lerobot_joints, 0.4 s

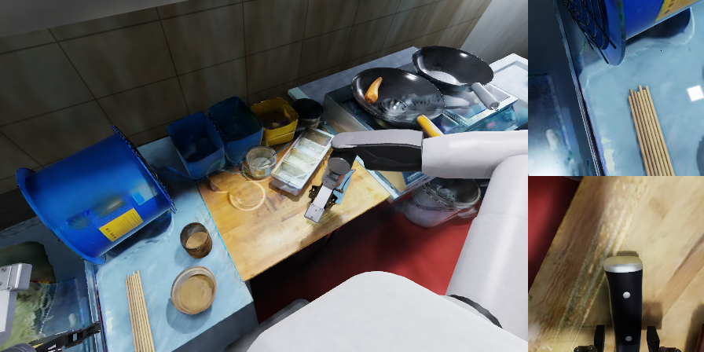R joints -66 116 42 -105 7 6 59, 381 -312 19, 7 1 -100, 88 47 7, 38. L joints -83 102 83 -122 -103 68 11, 343 389 132, 34 -10 -93, -26 -97 0, 69. Camera 113 58 746, 51 -29 -81, -49 -87 0
{"right_j1.pos": -65.5, "right_j2.pos": 116.0, "right_j3.pos": 42.2, "right_j4.pos": -104.9, "right_j5.pos": 7.4, "right_j6.pos": 6.5, "right_j7.pos": 59.2, "right_grip.pos": 54, "left_j1.pos": -83.3, "left_j2.pos": 101.8, "left_j3.pos": 82.6, "left_j4.pos": -121.6, "left_j5.pos": -102.5, "left_j6.pos": 68.1, "left_j7.pos": 11.0, "left_grip.pos": 98}

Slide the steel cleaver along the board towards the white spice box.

{"right_j1.pos": -65.7, "right_j2.pos": 115.7, "right_j3.pos": 42.5, "right_j4.pos": -110.1, "right_j5.pos": 6.1, "right_j6.pos": 11.3, "right_j7.pos": 58.6, "right_grip.pos": 56, "left_j1.pos": -83.3, "left_j2.pos": 101.8, "left_j3.pos": 82.6, "left_j4.pos": -121.6, "left_j5.pos": -102.5, "left_j6.pos": 68.1, "left_j7.pos": 11.0, "left_grip.pos": 100}
